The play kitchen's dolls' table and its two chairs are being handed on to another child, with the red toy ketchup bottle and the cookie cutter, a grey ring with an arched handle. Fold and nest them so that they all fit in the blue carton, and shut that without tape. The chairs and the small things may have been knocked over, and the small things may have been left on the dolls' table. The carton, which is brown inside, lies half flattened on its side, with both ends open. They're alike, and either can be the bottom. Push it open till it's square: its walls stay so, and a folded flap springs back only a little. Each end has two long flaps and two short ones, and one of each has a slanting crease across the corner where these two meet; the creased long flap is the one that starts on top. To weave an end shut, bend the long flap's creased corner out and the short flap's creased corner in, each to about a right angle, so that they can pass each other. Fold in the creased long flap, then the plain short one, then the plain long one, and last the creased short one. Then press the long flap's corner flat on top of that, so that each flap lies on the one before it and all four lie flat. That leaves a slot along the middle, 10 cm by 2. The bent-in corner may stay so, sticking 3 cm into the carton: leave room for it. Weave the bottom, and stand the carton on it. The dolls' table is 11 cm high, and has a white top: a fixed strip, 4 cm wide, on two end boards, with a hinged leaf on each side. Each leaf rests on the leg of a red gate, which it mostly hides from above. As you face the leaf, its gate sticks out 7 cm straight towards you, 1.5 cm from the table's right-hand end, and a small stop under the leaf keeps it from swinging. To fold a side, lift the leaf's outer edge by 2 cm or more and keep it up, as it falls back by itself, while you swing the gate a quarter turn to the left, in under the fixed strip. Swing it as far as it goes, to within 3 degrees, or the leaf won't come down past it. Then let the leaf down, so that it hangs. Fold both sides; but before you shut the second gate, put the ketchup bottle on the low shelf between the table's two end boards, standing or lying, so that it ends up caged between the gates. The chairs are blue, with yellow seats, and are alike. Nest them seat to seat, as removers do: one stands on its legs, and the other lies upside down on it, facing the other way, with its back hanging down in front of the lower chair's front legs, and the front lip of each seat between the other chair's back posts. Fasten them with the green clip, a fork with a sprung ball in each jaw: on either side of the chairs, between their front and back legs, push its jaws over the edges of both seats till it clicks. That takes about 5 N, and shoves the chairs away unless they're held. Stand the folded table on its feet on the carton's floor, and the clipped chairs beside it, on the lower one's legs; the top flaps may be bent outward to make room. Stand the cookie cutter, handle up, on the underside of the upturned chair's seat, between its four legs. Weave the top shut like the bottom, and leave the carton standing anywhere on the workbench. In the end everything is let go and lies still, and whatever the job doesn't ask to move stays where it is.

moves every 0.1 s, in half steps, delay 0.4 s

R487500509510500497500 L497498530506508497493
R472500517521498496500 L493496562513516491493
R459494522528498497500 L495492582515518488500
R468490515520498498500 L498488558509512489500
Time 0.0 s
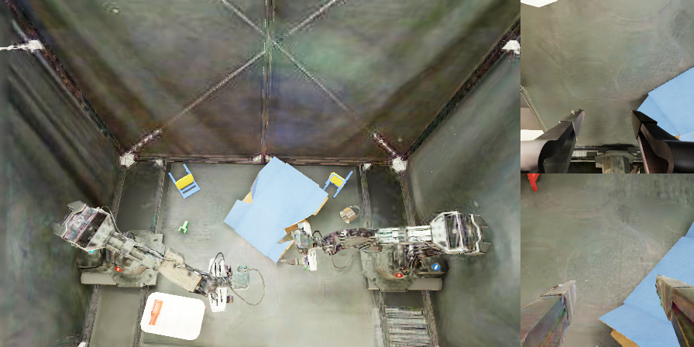C564 R518767306414551494490495599053 L481774280543590506490498600052

R464488514520498498500 L498490558511514489500
R458488520526498497500 L495492566516520486500
R456486517526496497500 L497490568516520486500
R452486521533496493500 L500490574516520482500
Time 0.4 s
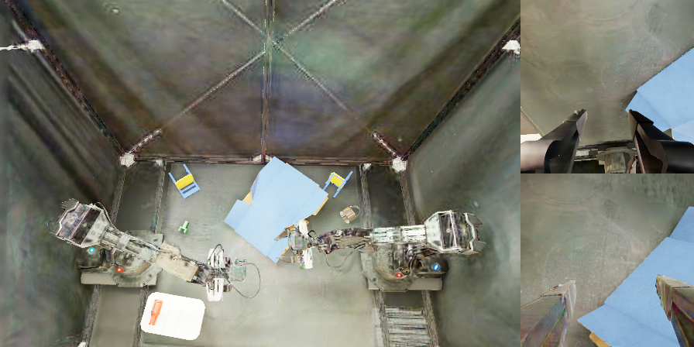C564 R515769310416555500489484598053 L479774290546588509499491600046

R447488525537494492500 L500494574520524478500
R458486518527496495500 L504492555514516481500
R458488516527496493500 L505496549514516481500
R454488521533496491500 L508500553518522478500
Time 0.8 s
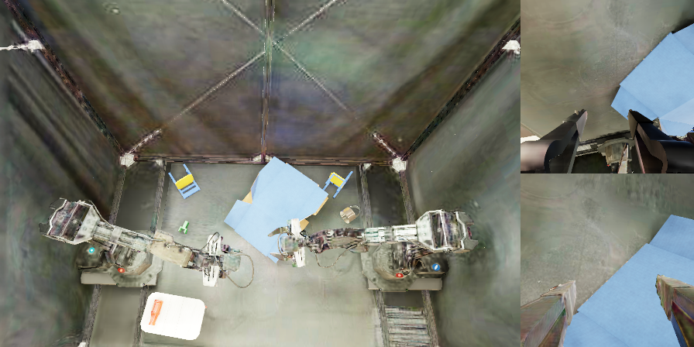C564 R509770314419558507487470595053 L478774301553584511510482598046

R448488521538494486500 L513504564523524472500
R448490519540492484500 L515508566525524470500
R452492515536492482500 L516514562525524470500
R455496511534492480500 L514520560525522470500
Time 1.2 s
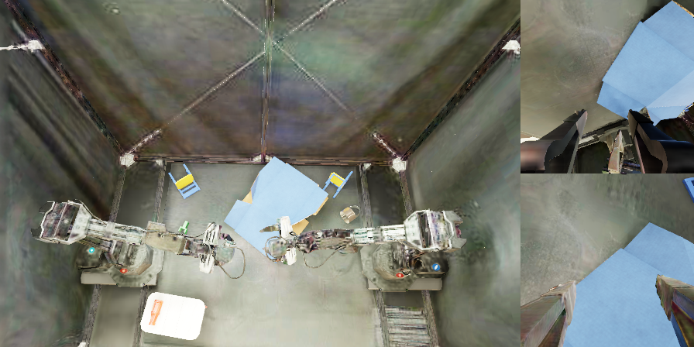C564 R503771318423561517482454587053 L478774311563577512519470593046

R459500506533490477500 L503530563529520473500
R461500504531488475500 L495534568529516473500
R474492499518492486500 L495522548516506482500
R476492495516492486500 L489506551520506484500
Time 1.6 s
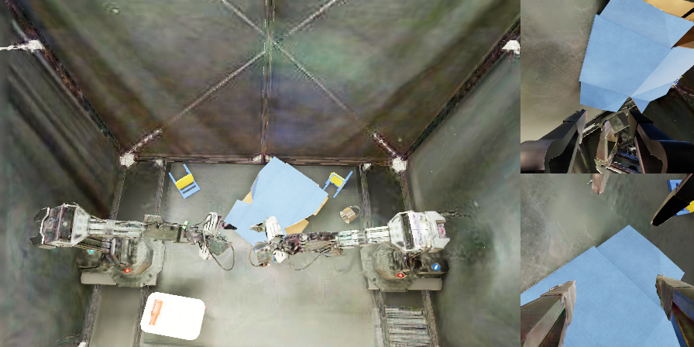C564 R495773322430565528470437572053 L481776323577563513526451583046

R475496493520488480500 L484498559528510485500
R479492494514492485500 L487498549519506488500
R481494488511492487500 L493480550519506490500
R481492490512490485500 L503466547525510493500
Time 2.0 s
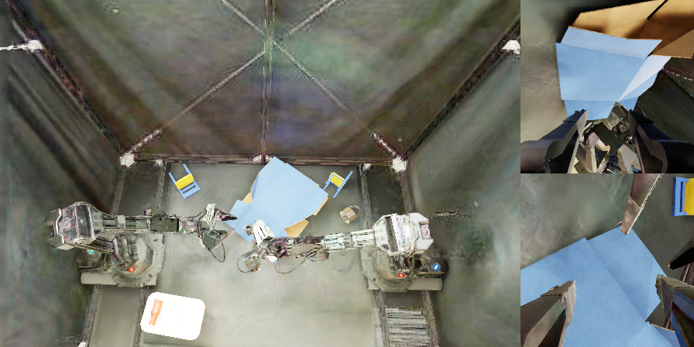C564 R491776323439570536456432558053 L480780334585550515526434571046

R481494488512488483500 L504458557525508493500
R484494484512488483500 L511450564525506493500
R484496484512488483500 L517446566527508493500
R484494484510486483500 L521442571527508493500
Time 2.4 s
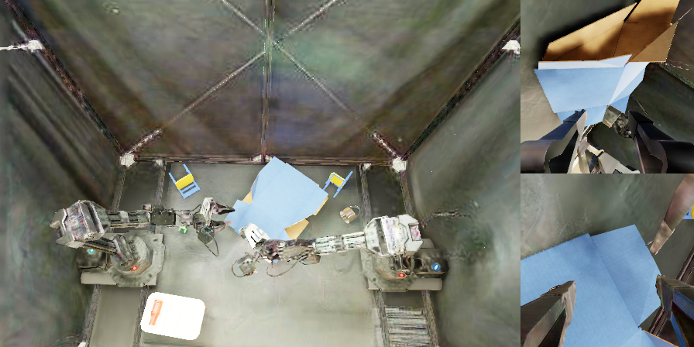C564 R489779323446575539444434549053 L478779343589542517525423559046

R487488487507490491500 L515458550517506494500
R487488487505492490500 L517466552517506496500
R488492483505488486500 L524468561519508496500
R486496478508486483500 L526462575523510496500
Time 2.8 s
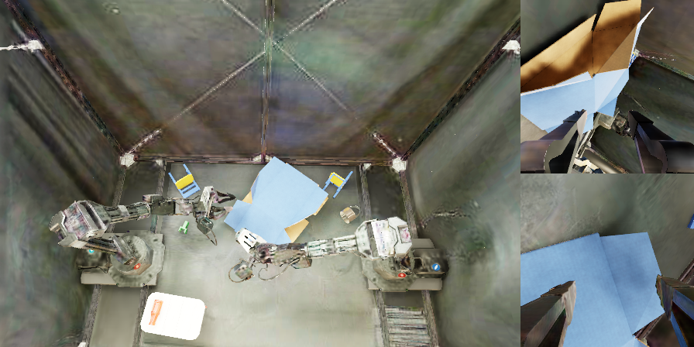C564 R487783321454579541431439539053 L479771353591537520526414543046

R488488481505490490500 L520470558516506498500
R490490479503488488500 L522478561516508498500
R490490479503486486500 L531484566518514498500
R490494477504484482500 L534486580522516498500
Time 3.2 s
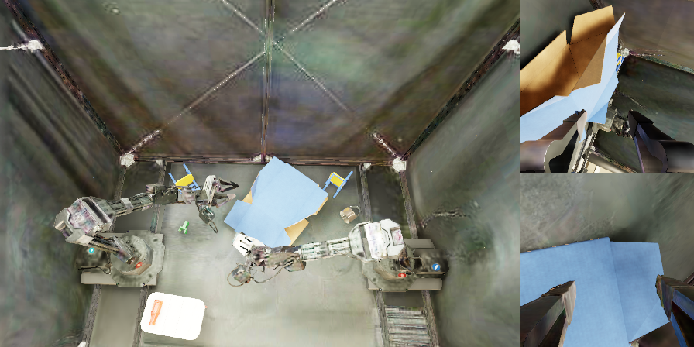C564 R487786320460582541422446532053 L482766363592534519527409531046

R491498471504482480500 L536498580524518499500
R491498469504482478500 L538508574522522498500
R493496471502482482500 L537512566521520496500
R493494469502482482500 L536524560519522496500
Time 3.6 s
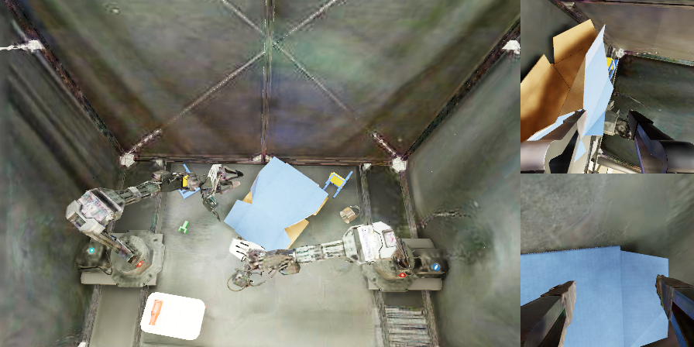C564 R486789317467585541414455525053 L486764374593533516530406518046

R495496467500480480500 L538532554519526496500
R495494467500482482500 L533532548517524496500
R495492469500482484500 L528530539515520494500
R497490472499484488500 L525528531515518494500
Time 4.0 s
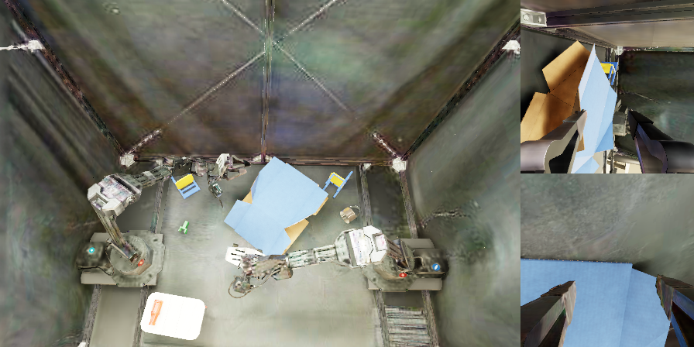C564 R486793313476589540406468514053 L492767386594532509532405501046

R495488473497486490500 L524524525513516493500
R494484477497488492500 L520516522511514495500
R492482479499490494500 L516510520507510495500
R494478485500494498500 L508498515505506494500
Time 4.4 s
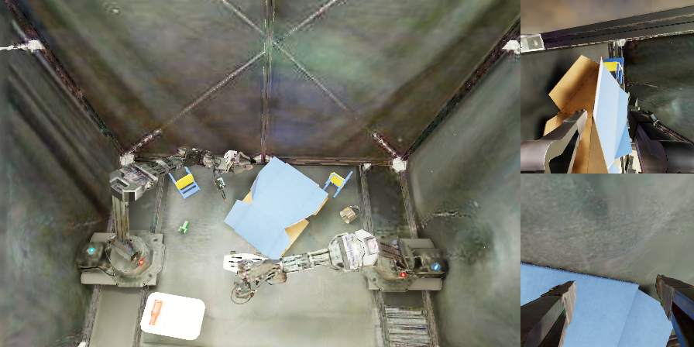C564 R487796309485591538402482504053 L498776393595531498531406487046

R494480481498492498500 L505488511503502494500
R494482479496488496500 L503480510
R494484479497488494500 L503480508
R496484477499488494500 L503478506
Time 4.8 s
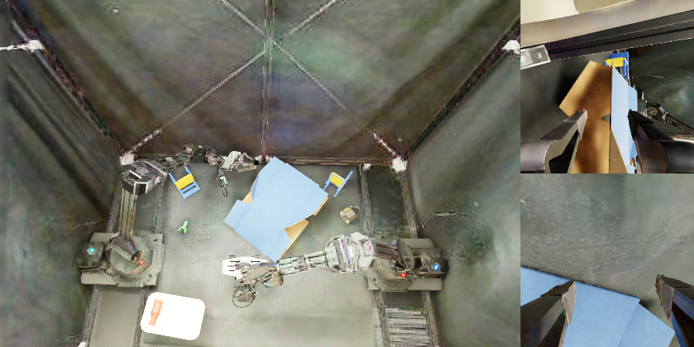C564 R488798307490592537401490498053 L501782395595531491529406480046

R496484477499488494500 L501478508
R494482477496488496500 L501482508
R494478483498492498500 L502486504
R493474489 L502488502
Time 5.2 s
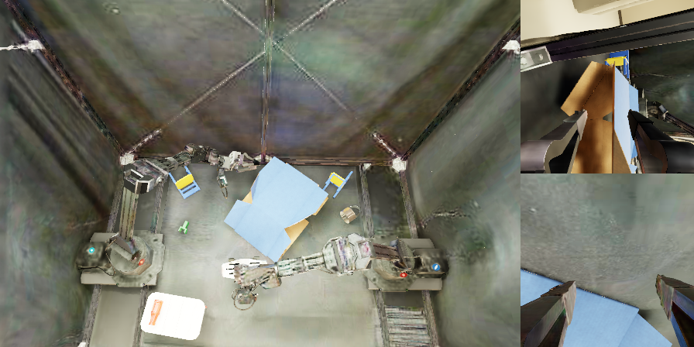C564 R488800305494593535400496493053 L501783395595530490528406479046

R491474491 L500490502
R491472491499498506500 L500490502
R491472491 L500492500
R491472491499498506500
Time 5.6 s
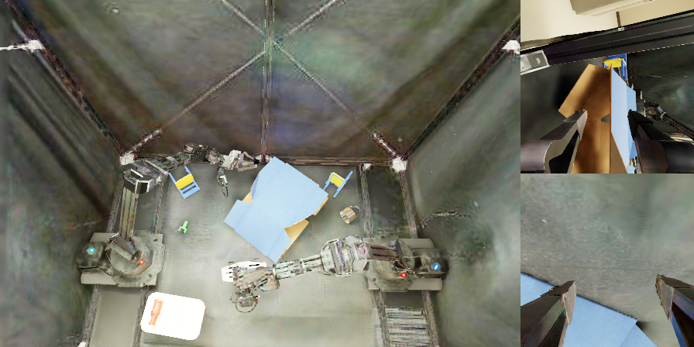C564 R489801303497594534401501489053 L501782396595529491527406479046

R493474493
R494478497
R494480499
R496484500
